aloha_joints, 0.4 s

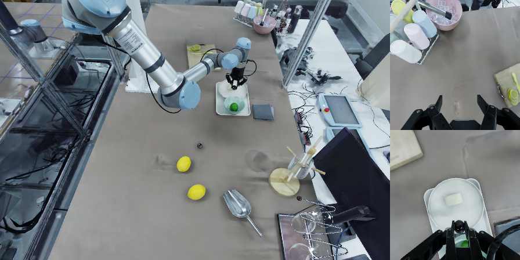R joints 45 -39 69 -84 119 -20, 617 -131 88, 0 1 -100, 97 -25 0, 28. L joints -87 -91 -92 -100 -143 1, 522 754 227, 8 -13 -99, -22 -97 11, 88. Camera 420 -1130 1005, -4 57 -82, 100 6 0
[-1.520, -1.587, -1.604, -1.749, -2.491, 0.018, 1.00, 0.781, -0.686, 1.198, -1.470, 2.083, -0.351, 0.32]

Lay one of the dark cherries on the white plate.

[-1.520, -1.587, -1.604, -1.749, -2.491, 0.018, 1.00, 0.748, -0.678, 1.072, -1.338, 2.063, -0.320, 0.33]
